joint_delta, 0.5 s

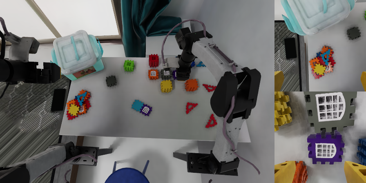R joints 17 131 113 -72 0 -73, 427 -182 59, 0 0 -100, 100 -1 0, 59. L joints 12 76 97 -83 6 12, 273 348 309, 47 0 -88, -2 -100 -1, 94. Camera 54 -5 719, 36 6 -93, 6 -100 -4

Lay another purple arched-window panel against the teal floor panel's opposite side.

R497528500521499506501
